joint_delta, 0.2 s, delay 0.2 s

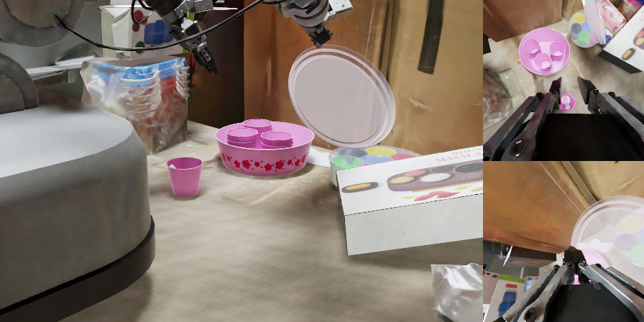R joints -32 39 -32 102 110 5 23, 574 -113 308, 76 40 -51, -9 -72 -69, 2. L joints 4 -51 76 -125 -103 4 -69, 346 0 271, 49 -24 -83, -36 -93 6, 30. Camera -413 -821 451, 68 66 -33, 69 -72 0

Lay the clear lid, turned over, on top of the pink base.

R407483560542578589375498 L494544539458667460531501
